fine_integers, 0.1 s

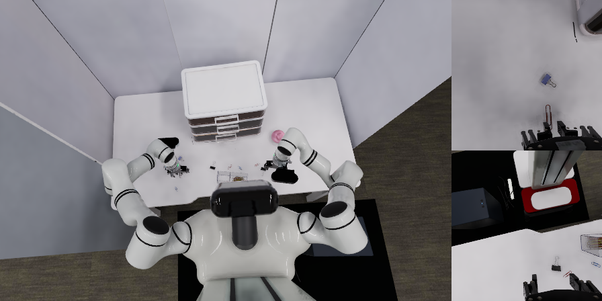R 266 -180 139, 0 -1 -100, 19 98 0, 58. L 305 256 40, 1 0 -100, 0 -100 0, 19. Camera -20 41 1324, 31 -1 -95, -7 -100 -1
26560,-18025,13902,2939,31271,-80,5814,30485,25638,3967,31367,-16,123,1863

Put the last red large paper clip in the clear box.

26537,-18007,13891,2931,31279,-75,5835,30642,25649,3420,31345,-2,99,2020
